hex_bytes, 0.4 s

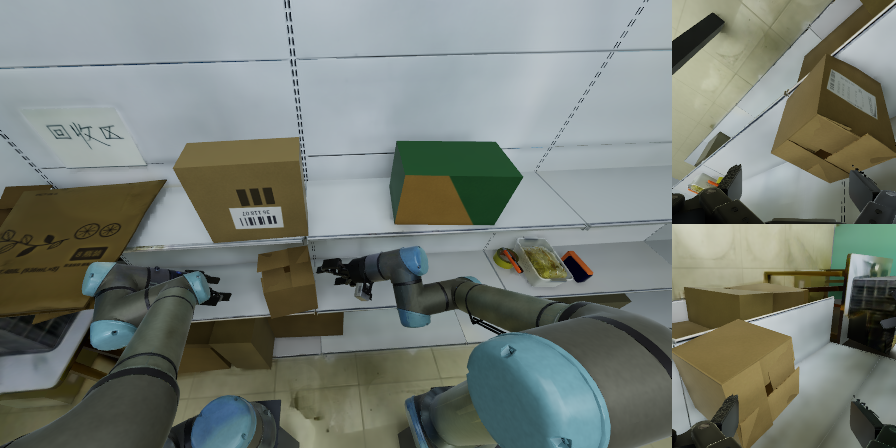R -34 728 462, -77 59 24, -62 -79 -4, 88. L -352 729 419, 61 72 33, -65 21 73, 87. Camera 1123, 0 72 69, 100 1 0

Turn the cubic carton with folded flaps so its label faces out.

7BB7288C18077968920008678628DE7C880586401B
